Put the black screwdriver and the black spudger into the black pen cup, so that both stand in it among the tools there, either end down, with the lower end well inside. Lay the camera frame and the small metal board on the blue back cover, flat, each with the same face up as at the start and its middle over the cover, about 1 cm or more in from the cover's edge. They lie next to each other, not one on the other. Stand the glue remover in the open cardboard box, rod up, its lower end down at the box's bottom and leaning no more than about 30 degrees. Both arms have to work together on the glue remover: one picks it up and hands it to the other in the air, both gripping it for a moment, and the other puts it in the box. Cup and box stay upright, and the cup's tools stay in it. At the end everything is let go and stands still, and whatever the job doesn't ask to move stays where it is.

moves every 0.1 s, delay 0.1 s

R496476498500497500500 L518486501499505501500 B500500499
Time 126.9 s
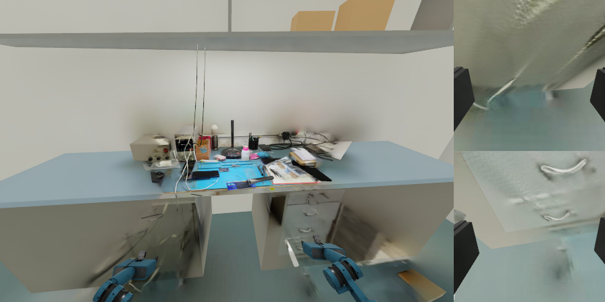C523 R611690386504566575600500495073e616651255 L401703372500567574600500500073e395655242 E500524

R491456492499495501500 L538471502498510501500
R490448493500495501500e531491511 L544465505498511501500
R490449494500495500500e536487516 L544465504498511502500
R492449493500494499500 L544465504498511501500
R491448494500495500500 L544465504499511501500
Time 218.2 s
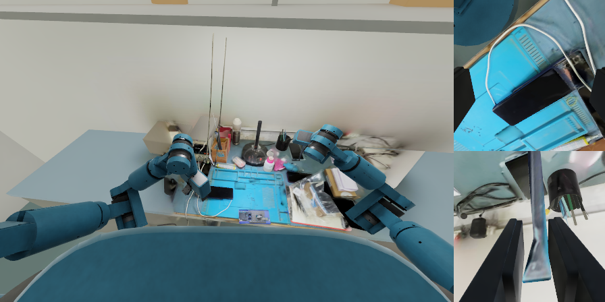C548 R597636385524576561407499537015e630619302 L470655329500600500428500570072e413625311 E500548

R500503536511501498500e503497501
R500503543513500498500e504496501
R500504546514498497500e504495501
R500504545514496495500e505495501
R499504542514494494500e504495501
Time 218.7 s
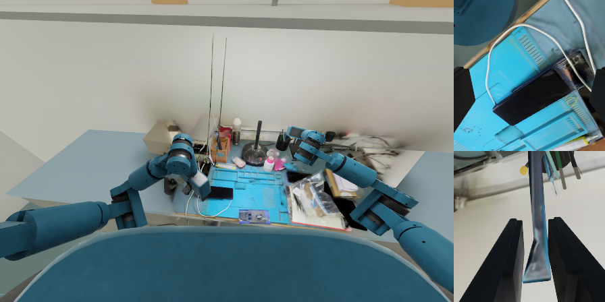C548 R596637407525558578406494534015e631617302 L470655329500600500428500570072e413625311 E500548

R497506538512492494500e504496501
R496508531509492494500e503496501
R496508524507493495500e503497501
R497507516505494496500e502497500
R499505508502496497500e502498500
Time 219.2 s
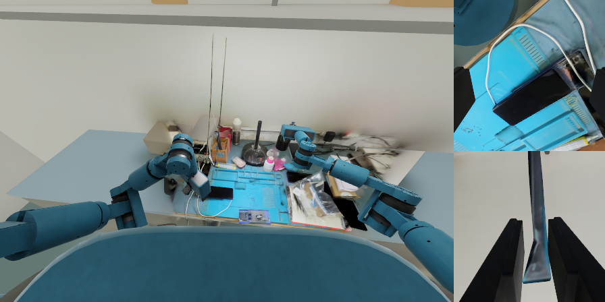C548 R593641426516538591402499518015e633615303 L470655329500600500428500570072e413625311 E500548

R501501503e501499500
hold
hold
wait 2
R500506501
R500512502
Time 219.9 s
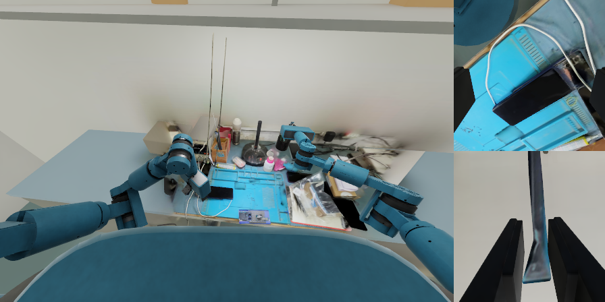C548 R594641427516538591401500517015e634615303 L470655329500600500428500570072e413625311 E500548

R500512501
R500512501
R501514501
R501512501
R501512501
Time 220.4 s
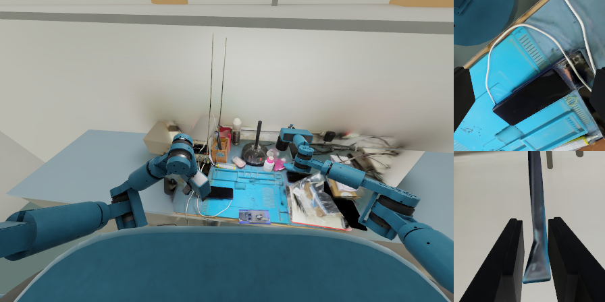C548 R594648428516537591402500517015e632617302 L470655329500600500428500570072e413625311 E500548

R500514501
R500513501
R500512501
R501513502
R501513501
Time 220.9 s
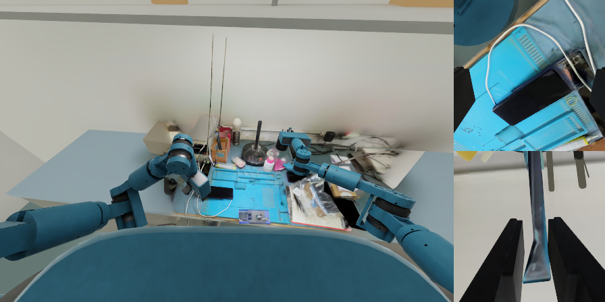C548 R595655429516537591402500517015e630619301 L470655329500600500428500570072e413625311 E500548

R501512501
R500513502
R500512501
R500512501
R500514502
